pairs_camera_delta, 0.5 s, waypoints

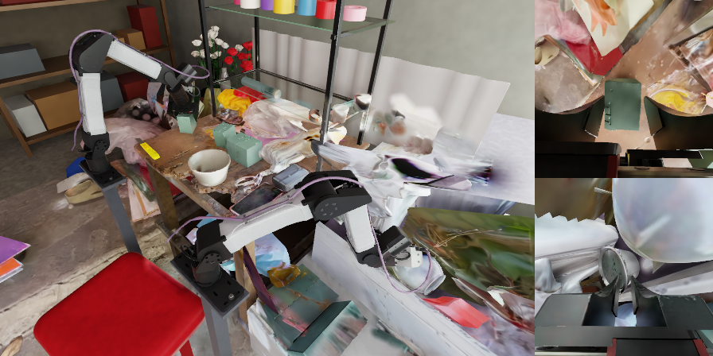R 359 239 1013, 50 11 86, 2 99 -13, 21. L -343 -258 1303, 3 25 97, 100 4 -4, 75. Camera 881, 0 -79 -61

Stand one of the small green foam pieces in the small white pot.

R: position x=+1 y=+1 z=+0 rotation rx=-0.3 ry=+0.3 rz=+0.1 grip=-1 | L: position x=-1 y=+1 z=+3 rotation rx=-0.5 ry=+0.9 rz=+0.5 grip=-1
